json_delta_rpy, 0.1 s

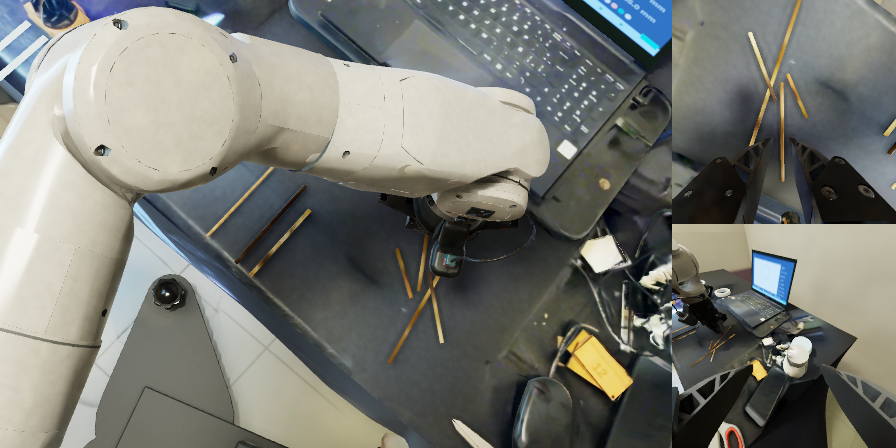R 250 -417 250, 76 26 -60, 35 -94 3, 82. L 409 -55 36, 1 -1 -100, -14 99 -1, 19. Camera 138 50 862, 27 1 -96, 32 -94 8

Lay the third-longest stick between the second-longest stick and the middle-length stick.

{"left": {"position": {"x": 0.9, "y": 1.0, "z": -5.6}, "grip": 0.24}}
